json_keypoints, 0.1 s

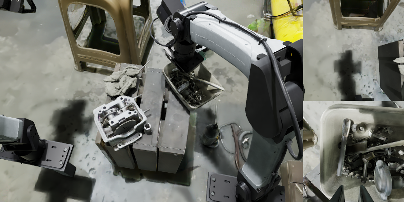R 326 -76 107, 24 0 -97, -63 -76 -15, 16. L 280 352 309, 45 -2 -89, -1 -100 2, 98. Camera -113 -74 720, 44 9 -89, 19 -98 -1
{"right": {"points": [297.4, -75.6, 223.1, 337.4, -62.4, 109.3, 314.4, -90.0, 103.8]}, "left": {"points": [225.4, 353.9, 416.0, 278.8, 292.4, 309.9, 280.4, 410.6, 308.1]}}

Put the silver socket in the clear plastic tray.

{"right": {"points": [261.7, -83.2, 221.4, 306.0, -63.7, 110.1, 290.7, -95.3, 104.2]}, "left": {"points": [225.3, 353.8, 416.1, 278.7, 292.4, 310.0, 280.3, 410.6, 308.2]}}
